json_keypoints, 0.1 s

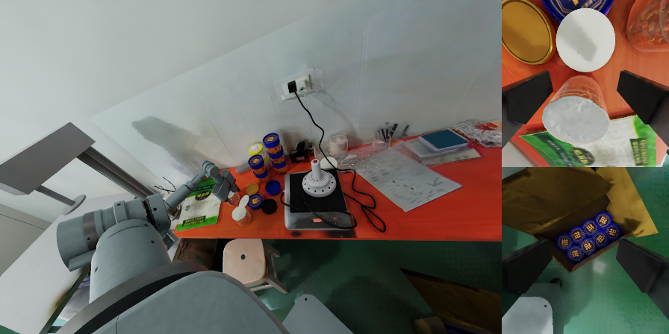R 486 -412 -144, 42 1 -91, -3 -100 -2, 88. L 361 715 69, 5 2 -100, -90 -44 -6, 88. Base. Head 50 54. Camera 247 36 798, 31 69 -66, 67 -64 -36
{"right": {"points": [435.8, -412.5, -35.4, 487.5, -357.6, -143.3, 484.7, -465.5, -145.5]}, "left": {"points": [355.0, 713.0, 188.5, 313.2, 691.8, 65.6, 409.7, 738.9, 71.7]}, "base": [0.0, 0.0, 0.000], "head": [0.871, 0.942]}

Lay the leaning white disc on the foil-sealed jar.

{"right": {"points": [435.9, -412.6, -35.4, 487.3, -358.2, -143.3, 484.6, -465.1, -145.5]}, "left": {"points": [357.5, 712.9, 187.9, 316.4, 692.8, 64.6, 413.1, 739.4, 71.7]}}
